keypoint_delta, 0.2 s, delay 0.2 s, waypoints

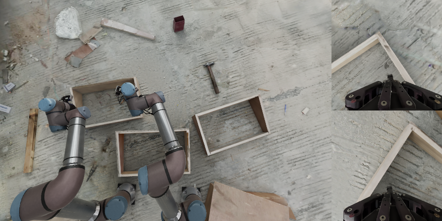R -266 1023 307, -18 97 18, -73 -1 -69, 0. L -654 1039 188, 1 100 7, -92 -2 40, 0. Camera 1120, 0 98 18, 100 0 0

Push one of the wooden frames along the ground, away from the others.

R505510474502503485514504487 L496491530502499501495499508
